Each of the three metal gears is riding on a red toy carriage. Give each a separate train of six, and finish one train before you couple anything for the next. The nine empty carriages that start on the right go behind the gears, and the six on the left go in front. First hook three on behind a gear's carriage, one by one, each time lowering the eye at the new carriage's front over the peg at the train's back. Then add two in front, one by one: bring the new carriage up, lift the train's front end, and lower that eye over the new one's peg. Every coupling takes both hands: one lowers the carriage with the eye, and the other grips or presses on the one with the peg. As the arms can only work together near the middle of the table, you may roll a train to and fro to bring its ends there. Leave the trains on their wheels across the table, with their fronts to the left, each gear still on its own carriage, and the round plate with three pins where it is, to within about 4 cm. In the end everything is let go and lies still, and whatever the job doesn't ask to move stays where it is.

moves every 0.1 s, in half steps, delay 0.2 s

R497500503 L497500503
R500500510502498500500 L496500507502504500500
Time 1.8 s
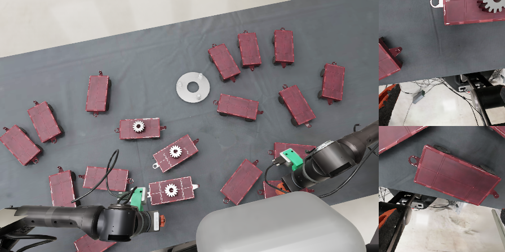C573 R576694259500599484591507541098 L465691232506600494600494507099

R488500530508490502500 L486500521504512501500
R477498550514486503500 L476502537508520500500
R460498579519478507500 L465500557512526501500
R449498597522470510500 L458500568515532499500
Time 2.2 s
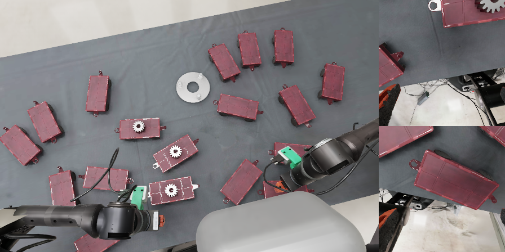C573 R575694262499599486589507545098 L464691234506600495600494499099

R444496610524468512500 L459500576517534498500
R442496611523468514500 L460500577517532498500
R442504611523470516500 L464498578516534496500
R442512609521470515500 L468498579516536496500
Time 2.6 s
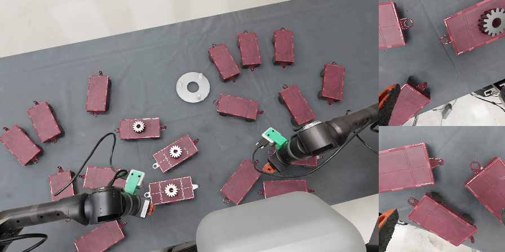C573 R565694281493600500576506565098 L457691247506600504596495471099

R443526607518470517500 L470500579516534494500
R443538605516468518500 L476500579514536493500
R445550604514468520500 L478500579515536491500
R446558602514470520500 L484500581513536491500
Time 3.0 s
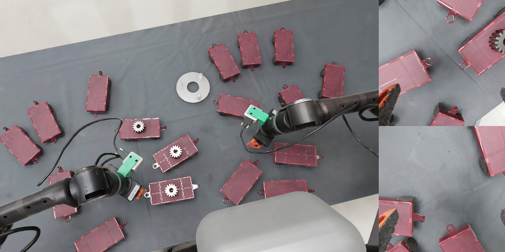C573 R552697304478597512557503582098 L452691263513599512583496444099

R447562596510472519500 L489508580511536488500
R448562592508472518500 L496516582511536488500
R457554574504478516500 L501532581509536488500
R464550555503482513500 L507544580508538485500
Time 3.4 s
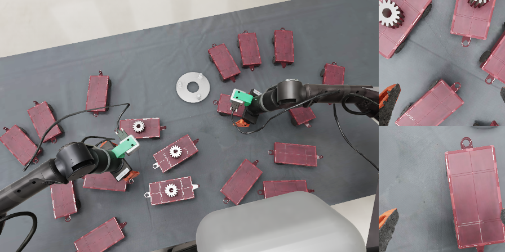C573 R542706323462591515537500593098 L448691277522596516565498424099

R474538529500490508500 L513552581506538485500
R487528511499498504500 L515554582506538485500
R494514501 L521556581506538485500
R499506498 L525558580504538484500
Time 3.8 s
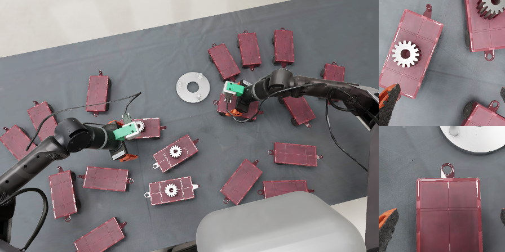C573 R536715337452587513525499597098 L448698293535593514540499408099

L526552568501530488500
L527548556500522490500
L519534531499514494500
L513526515499506498500
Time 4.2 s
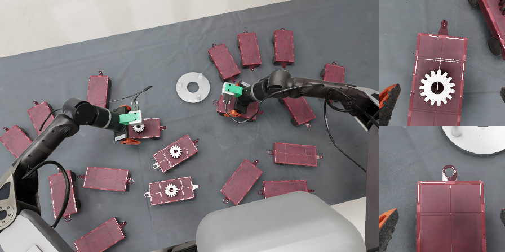C573 R535716336451586512524500597098 L452709310548588506511501401099

L507514504
L500508500
L500504498
L500504498
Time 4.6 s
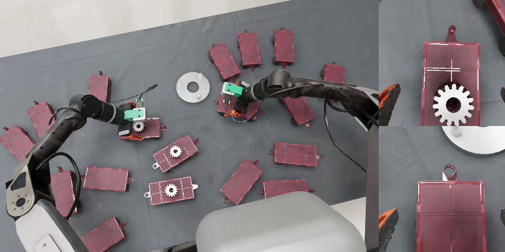C573 R535716336451586512524500597098 L454713313549587504506501400099

L500504498
hold
hold
hold
hold
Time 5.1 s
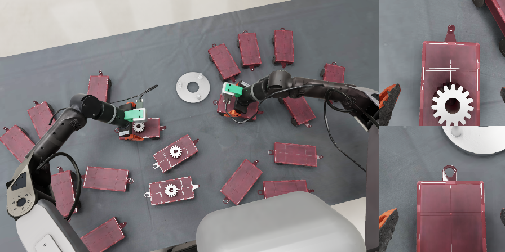C573 R535717336451586512524500597098 L454713313550587503506500400099

R502506500 L500504500
R502512500 L498506500
R502524500 L498518500
R501532502 L498526500
R500536500 L500536498
R497538497 L500540500
R496530499500500500494 L498540501
